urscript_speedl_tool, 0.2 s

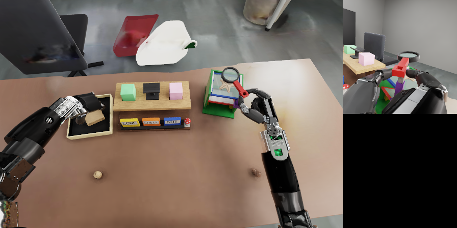R 247 497 334, -68 -8 73, 73 -15 67, 22, tips 15 27 148, 1 70 144, -6 34 78, -21 38 75, -39 42 75. L -317 632 328, -25 94 22, 69 1 72, 72, tips -46 -4 141, -35 90 137, -20 31 71, -5 35 68, 12 40 69. Camera 667, 0 89 46, 100 0 0

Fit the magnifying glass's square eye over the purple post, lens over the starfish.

speedl(in_tool([-0.005, 0.008, 0.001, 0.00, 0.00, 0.00]), a=5) # right
rq_move(255) # right
set_thumb([0.000, 0.000, 0.000]) # right
set_index([0.000, 0.000, 0.000]) # right
set_middle([0.000, 0.000, 0.000]) # right
set_ring([0.000, 0.000, 0.000]) # right
set_little([0.000, 0.000, 0.000]) # right
speedl(in_tool([0.000, 0.000, 0.000, 0.00, 0.00, 0.00]), a=5) # left
rq_move(181) # left
set_thumb([0.000, 0.000, 0.000]) # left
set_index([0.000, 0.000, 0.000]) # left
set_middle([0.000, 0.000, 0.000]) # left
set_ring([0.000, 0.000, 0.000]) # left
set_little([0.000, 0.000, 0.000]) # left
